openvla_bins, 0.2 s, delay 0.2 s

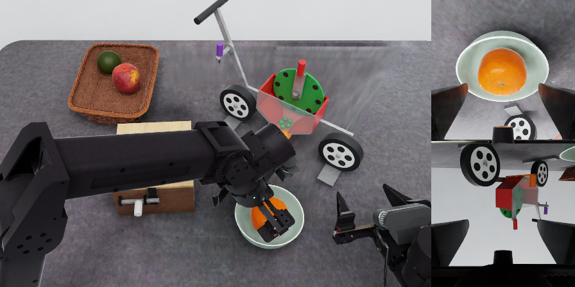R 264 91 709, -19 -64 75, -98 15 -13, 88. L 85 121 745, 31 44 84, -51 -67 54, 87. Camera 753, 1 -63 -78

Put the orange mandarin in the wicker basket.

128 128 128 128 128 128 255 132 133 137 128 128 128 255
